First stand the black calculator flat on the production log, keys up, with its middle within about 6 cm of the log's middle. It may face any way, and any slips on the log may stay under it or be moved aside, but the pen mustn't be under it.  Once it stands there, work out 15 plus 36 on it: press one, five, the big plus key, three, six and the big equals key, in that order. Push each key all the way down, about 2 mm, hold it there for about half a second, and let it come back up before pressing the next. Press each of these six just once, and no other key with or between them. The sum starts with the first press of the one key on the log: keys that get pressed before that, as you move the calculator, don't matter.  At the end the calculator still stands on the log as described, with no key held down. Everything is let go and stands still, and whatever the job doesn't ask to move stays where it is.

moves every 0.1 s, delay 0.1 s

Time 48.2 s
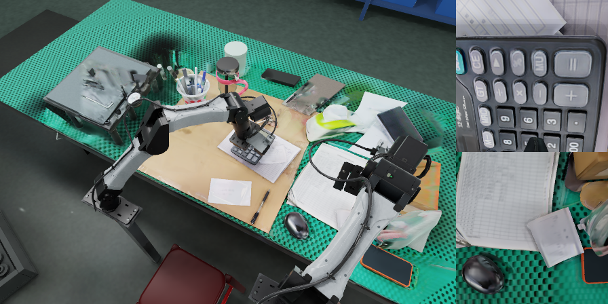C556 R586664336523588543588500453098 L521721409523597512442523422000

L500498499
L500498499
L500498499
L500498500
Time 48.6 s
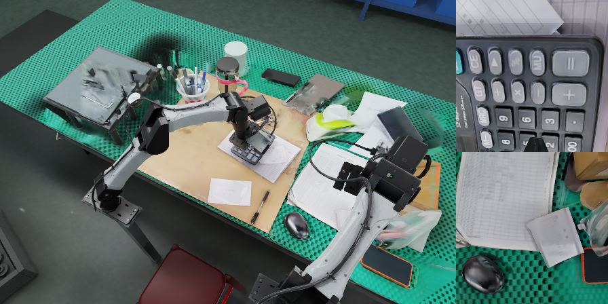C556 R586664336523588543588500453098 L521721409523597511442522422000

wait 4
L499515500500500503500
L497529499499500506500
L495544498497500509500
L493557497496500512500
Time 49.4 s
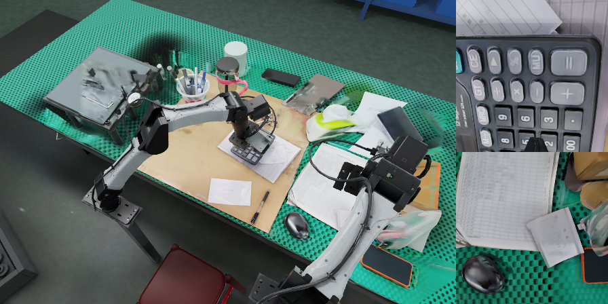C556 R586664336523588543588500453098 L521721408523597510442522422000

L493558497496500512500
L492555497496500511500
L492548497497500510500
L493542497497500509500
